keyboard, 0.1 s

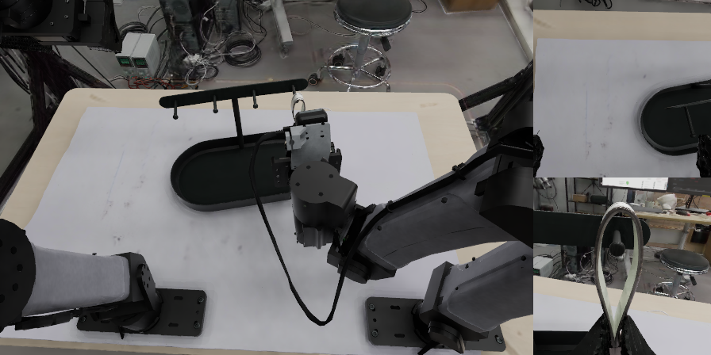R 43 412 347, -8 6 100, 99 -7 8, 10. L -248 252 364, 1 87 49, 100 1 -4, 94. Camera 561, -2 85 53, 100 3 0

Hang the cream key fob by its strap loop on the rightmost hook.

R> x10
